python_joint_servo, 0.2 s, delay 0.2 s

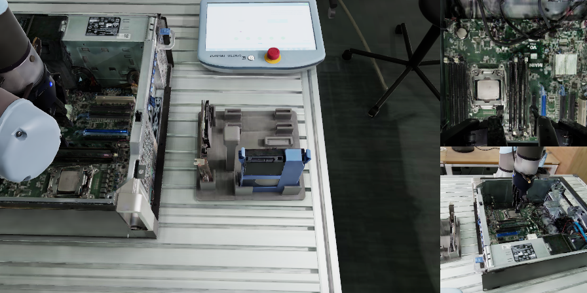R joints 62 -99 128 -119 -91 63, 392 -62 132, 0 0 -100, 100 -1 0, 35. Camera 60 -361 734, 46 2 -89, 2 -100 -1
arm.servo_j([1.079, -1.732, 2.233, -2.080, -1.580, 1.092])
arm.gripper.move(0.035)

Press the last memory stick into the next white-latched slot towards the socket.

arm.servo_j([1.079, -1.765, 2.180, -1.996, -1.578, 1.092])
arm.gripper.move(0.061)
